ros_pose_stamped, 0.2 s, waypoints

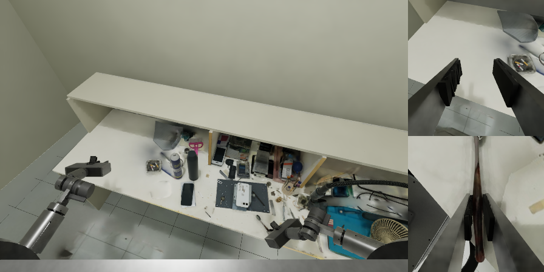R 355 -348 19, 28 19 -94, 55 -83 0, 12. L 635 537 248, 74 2 -67, 1 -100 -1, 38. Base. Camera 62 -1 1114, 66 0 -75, 0 -100 0
right_pose: {position: {x: 0.3553, y: -0.3482, z: 0.0190}, orientation: {x: -0.943, y: -0.284, z: -0.165, w: 0.052}}
right_gripper: {position: 0.0118}
left_pose: {position: {x: 0.6348, y: 0.5371, z: 0.2477}, orientation: {x: -0.914, y: -0.001, z: -0.406, w: 0.008}}
left_gripper: {position: 0.0375}
base: {forward: 0.0000, left: 0.0000, turn_left: 0.000}

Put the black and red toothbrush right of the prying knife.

right_pose: {position: {x: 0.3556, y: -0.3473, z: 0.0480}, orientation: {x: -0.944, y: -0.283, z: -0.165, w: 0.051}}
right_gripper: {position: 0.0000}
left_pose: {position: {x: 0.6347, y: 0.5375, z: 0.2473}, orientation: {x: -0.914, y: -0.001, z: -0.406, w: 0.009}}
left_gripper: {position: 0.0371}
